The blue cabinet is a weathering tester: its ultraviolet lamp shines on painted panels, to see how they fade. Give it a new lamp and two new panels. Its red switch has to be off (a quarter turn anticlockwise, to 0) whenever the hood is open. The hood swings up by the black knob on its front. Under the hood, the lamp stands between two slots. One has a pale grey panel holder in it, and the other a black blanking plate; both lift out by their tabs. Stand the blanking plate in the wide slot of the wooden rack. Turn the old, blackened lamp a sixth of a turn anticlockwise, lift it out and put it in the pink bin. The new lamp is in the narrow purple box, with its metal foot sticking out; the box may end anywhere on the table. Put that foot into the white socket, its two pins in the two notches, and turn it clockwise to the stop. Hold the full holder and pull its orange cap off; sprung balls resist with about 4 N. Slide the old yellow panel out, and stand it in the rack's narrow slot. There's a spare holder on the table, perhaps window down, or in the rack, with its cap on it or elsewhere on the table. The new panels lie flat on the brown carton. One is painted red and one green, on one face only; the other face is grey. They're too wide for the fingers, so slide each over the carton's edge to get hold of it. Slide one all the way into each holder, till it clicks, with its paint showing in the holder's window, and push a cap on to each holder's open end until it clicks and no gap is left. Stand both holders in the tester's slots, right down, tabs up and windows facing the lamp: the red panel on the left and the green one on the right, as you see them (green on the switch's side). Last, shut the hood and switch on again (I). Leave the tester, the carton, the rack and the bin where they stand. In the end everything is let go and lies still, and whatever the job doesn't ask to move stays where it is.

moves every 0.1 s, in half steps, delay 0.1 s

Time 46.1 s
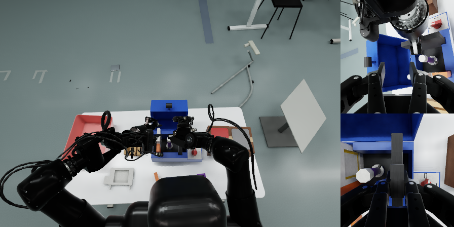C561 R515744352501594534400501500020e551648293 L488703341546573550492560420043e416632266

R501410508504496500490
R510434517503474514490
R520460524502454526490e585482498
R529476517498448526490e596500507
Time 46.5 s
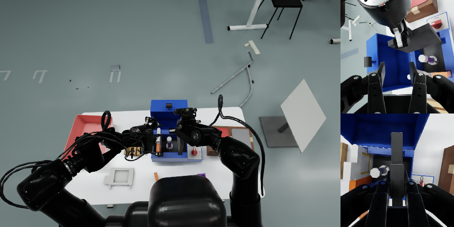C561 R515729354489593535401494485020e556640288 L488703341546573550492560420043e416632266

R529480513500446522490
R515472511508444521490
R507468507512446519490
R496460500523448516490
